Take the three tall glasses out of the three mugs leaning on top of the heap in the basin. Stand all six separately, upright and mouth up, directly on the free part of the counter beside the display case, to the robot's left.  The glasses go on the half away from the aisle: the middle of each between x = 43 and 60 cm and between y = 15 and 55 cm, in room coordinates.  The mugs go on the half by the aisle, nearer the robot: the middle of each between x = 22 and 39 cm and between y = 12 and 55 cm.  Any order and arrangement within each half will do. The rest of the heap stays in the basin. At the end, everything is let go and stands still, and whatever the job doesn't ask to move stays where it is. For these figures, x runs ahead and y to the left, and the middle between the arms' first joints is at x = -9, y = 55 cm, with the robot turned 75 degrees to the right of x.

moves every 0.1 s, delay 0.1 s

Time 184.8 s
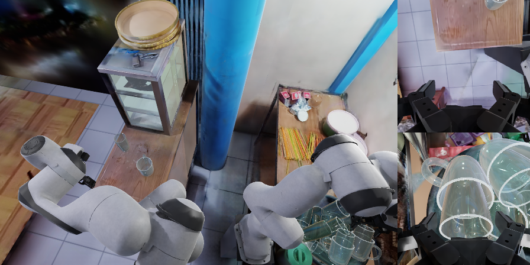C557 R685766290487592464406500534085e600634308 L381718331498600502595502469085e483639266

R500501499499499500460
R499501500500500500460
R499501500500501500460
R500500500500500500460
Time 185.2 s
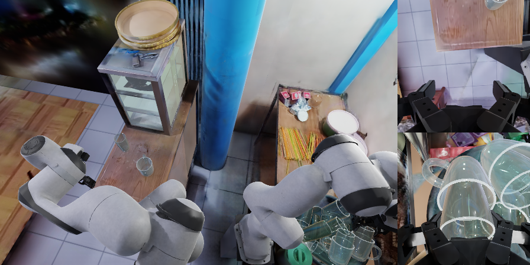C557 R685766290487592463406500534062e600634308 L381718331498600502595502469085e483639266

R500500501500500500460
R501495504500500500460
R502490508
R506479521
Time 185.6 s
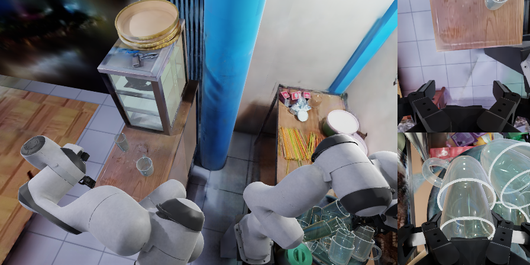C557 R685766290487592463406500533062e600634308 L381718331498600502595502469085e483639266

R509471530
R512465538
R511464538
R508461526
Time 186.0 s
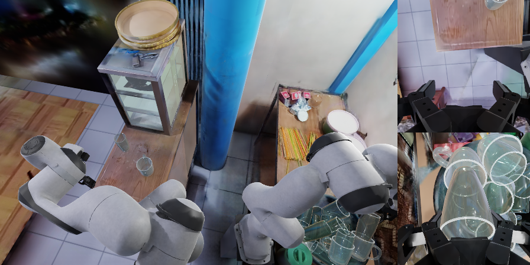C557 R690754304487592463406500533062e597632309 L381718331498600502595502469085e483639266

R505458516
R502467505
R500480503
R499495501
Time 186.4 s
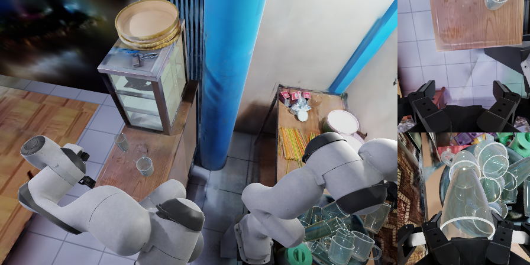C557 R692739310487592463406500534062e594631308 L381718331498600502595502469085e483639266

hold
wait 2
R494499504500499500490
R489500508501498500490
R473500518503495499490
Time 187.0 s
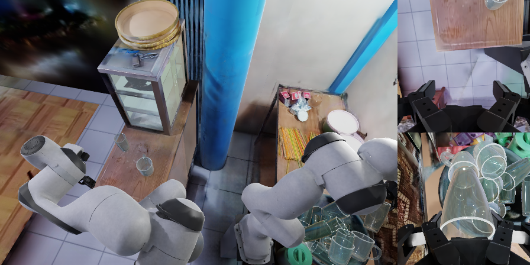C557 R691738311487592463405500533062e592631307 L381718331498600502595502469085e483639266

R462500524504493498490
R448500533504490497490
R443500537504489497490
R441501539505489496490
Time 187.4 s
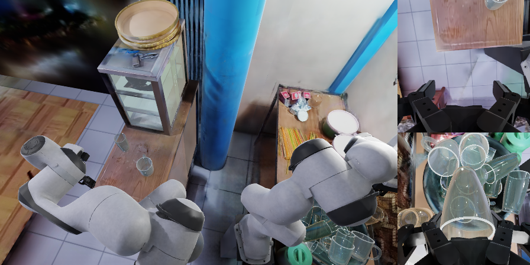C557 R674738324493594467402500521062e580627299 L381718331498600502595502469085e483639266

R442501537506489497490
R442501536506489497490
R441501537505490497490
R440500537505489498490
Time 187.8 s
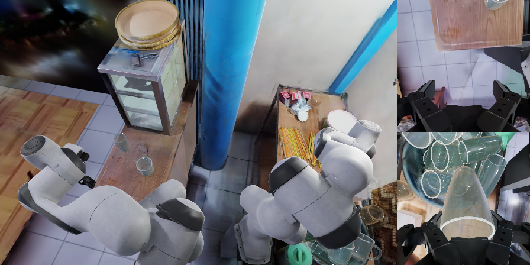C557 R650738341503597475400504503062e565627287 L381718331498600502595502469085e483639266

R439500536506488499490
R439500533507487499490
R438501531506487499490
R436502528506486500490
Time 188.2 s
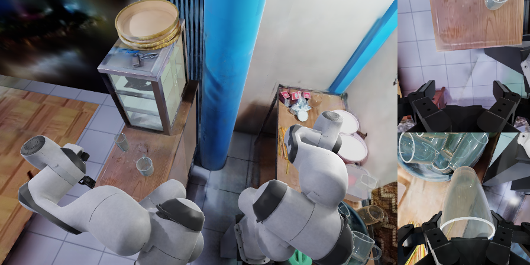C557 R624738358509598484401506484062e557630276 L381718331498600502595502469085e483639266

R436501527506485501490
R434500524506484501490
R433500522506484501490
R433501521506484502490
